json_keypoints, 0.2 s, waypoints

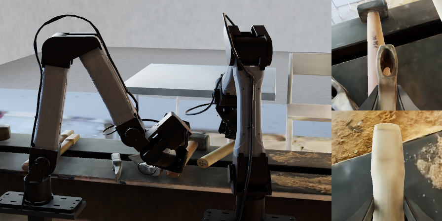R 450 -214 61, 69 -27 -67, -34 -94 3, 28. L 225 -42 63, 91 -14 -40, -22 -96 -16, 16. Camera -1057 -278 532, 95 19 -25, 20 -98 0
{"right": {"points": [367.8, -182.4, 142.3, 458.5, -191.8, 60.8, 442.3, -237.1, 62.1]}, "left": {"points": [116.3, -24.9, 111.0, 221.2, -59.0, 60.4, 229.1, -24.0, 66.3]}}

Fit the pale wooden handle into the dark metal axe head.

{"right": {"points": [368.2, -181.3, 190.2, 455.9, -202.6, 110.6, 449.2, -221.5, 110.8]}, "left": {"points": [146.3, -8.8, 139.5, 256.6, -46.5, 109.3, 262.4, -27.8, 113.5]}}
